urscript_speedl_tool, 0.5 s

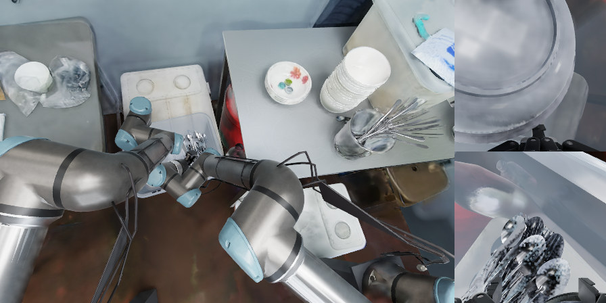R -43 1053 313, 36 85 39, -43 52 -74, 88. L -272 1062 382, -16 97 -19, -80 -24 -55, 0. Camera 701, 11 93 34, 99 -11 0

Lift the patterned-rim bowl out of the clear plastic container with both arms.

speedl(in_tool([0.007, -0.021, -0.029, -0.01, -0.05, 0.05]), a=5) # right
rq_move(1) # right
speedl(in_tool([0.004, 0.001, -0.037, 0.01, 0.04, 0.02]), a=5) # left
rq_move(255) # left
